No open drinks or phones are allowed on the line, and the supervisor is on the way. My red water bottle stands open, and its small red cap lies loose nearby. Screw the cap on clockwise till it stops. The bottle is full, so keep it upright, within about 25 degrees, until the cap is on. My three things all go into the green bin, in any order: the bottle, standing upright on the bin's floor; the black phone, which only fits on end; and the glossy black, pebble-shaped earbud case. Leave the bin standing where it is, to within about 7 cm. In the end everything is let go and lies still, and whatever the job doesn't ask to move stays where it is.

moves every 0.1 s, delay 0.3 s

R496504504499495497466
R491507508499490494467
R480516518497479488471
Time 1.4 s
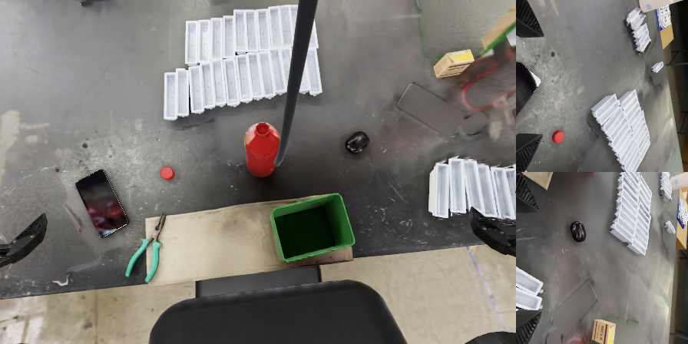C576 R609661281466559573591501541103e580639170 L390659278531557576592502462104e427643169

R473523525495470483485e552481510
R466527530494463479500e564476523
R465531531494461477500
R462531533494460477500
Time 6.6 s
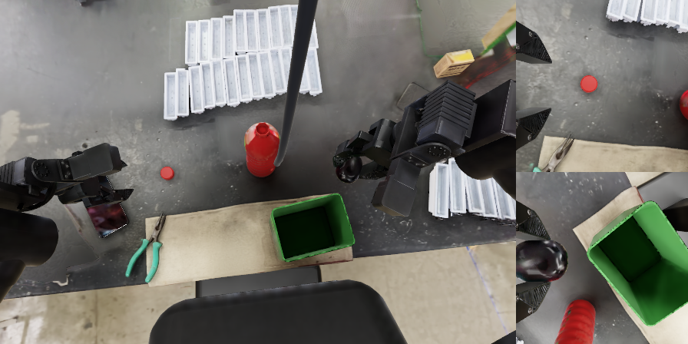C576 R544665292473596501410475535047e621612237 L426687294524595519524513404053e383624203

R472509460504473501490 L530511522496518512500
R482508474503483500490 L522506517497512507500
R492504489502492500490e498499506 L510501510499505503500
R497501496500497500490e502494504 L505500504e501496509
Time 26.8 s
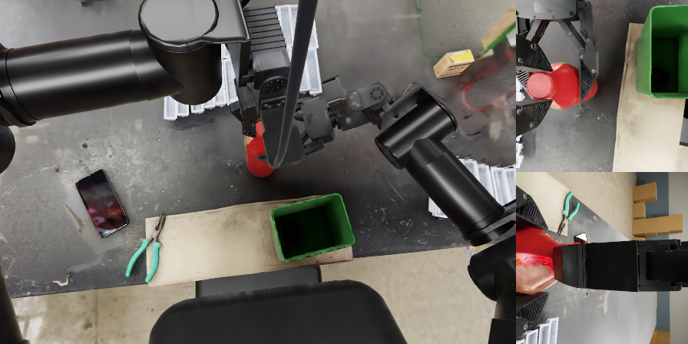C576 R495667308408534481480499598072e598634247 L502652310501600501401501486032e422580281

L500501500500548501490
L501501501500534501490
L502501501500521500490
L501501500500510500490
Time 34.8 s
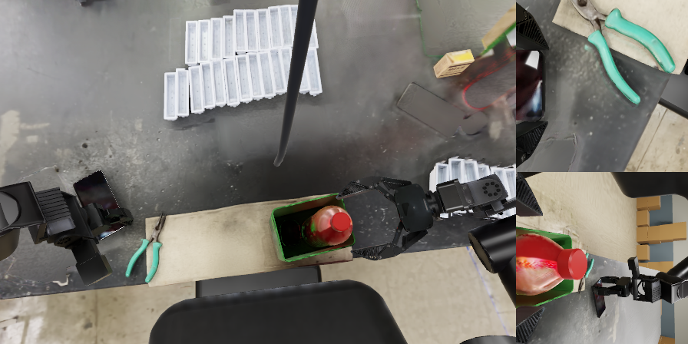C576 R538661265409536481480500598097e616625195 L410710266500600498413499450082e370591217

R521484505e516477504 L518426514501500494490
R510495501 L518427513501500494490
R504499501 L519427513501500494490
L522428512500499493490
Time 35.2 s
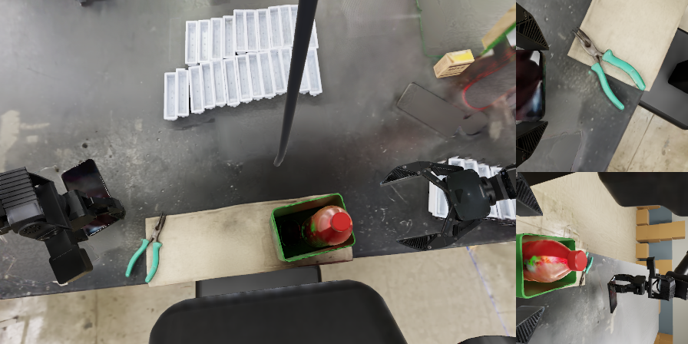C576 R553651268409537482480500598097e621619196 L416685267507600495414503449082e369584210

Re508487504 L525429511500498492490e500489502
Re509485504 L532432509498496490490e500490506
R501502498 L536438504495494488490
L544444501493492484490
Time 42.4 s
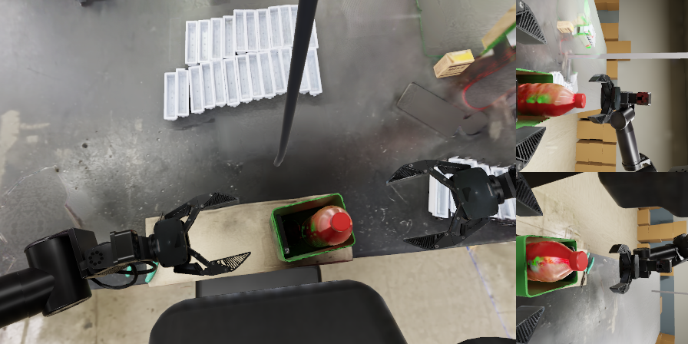C576 R555650269409537482480500598097e627607199 L498651264597504523523500403092e374608216

hold
hold
hold
hold
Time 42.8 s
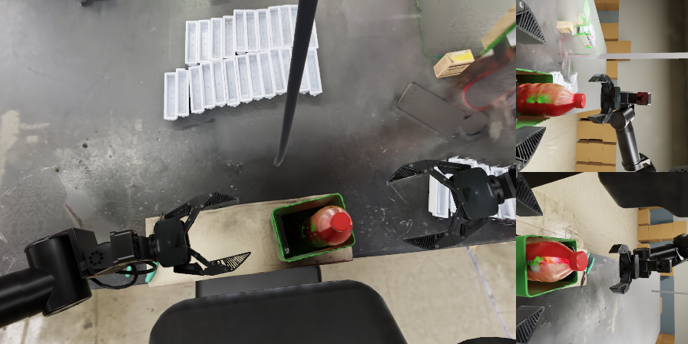C576 R555650269409537482480500598097e627607199 L498651264597504523523500403092e374608216

hold
hold
hold
hold
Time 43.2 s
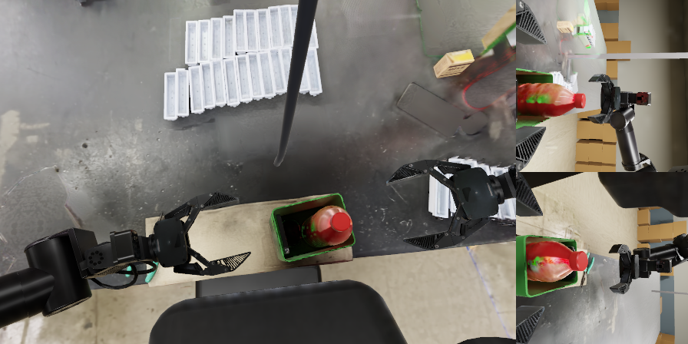C576 R555650269409537482480500598097e627607199 L498651264597504523523500403092e374608216

done
